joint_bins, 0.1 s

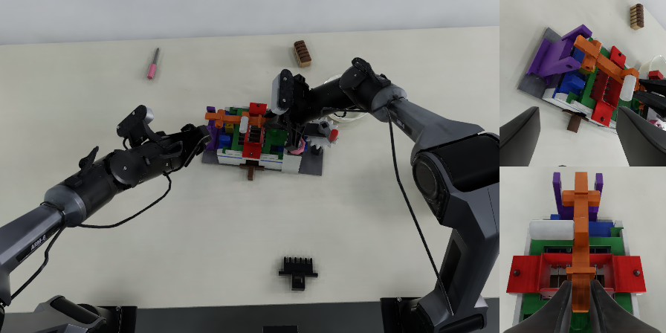R joints 18 118 -78 59 50 -104, 396 -35 118, 12 70 -70, 99 -16 2, 14. L joints -25 81 -41 -46 11 -8, 321 117 164, 56 -41 -72, 20 -78 60, 60. Camera -17 -1 830, 40 1 -92, -2 -100 -2

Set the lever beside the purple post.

128 128 128 128 128 128 0 128 128 128 128 128 128 155
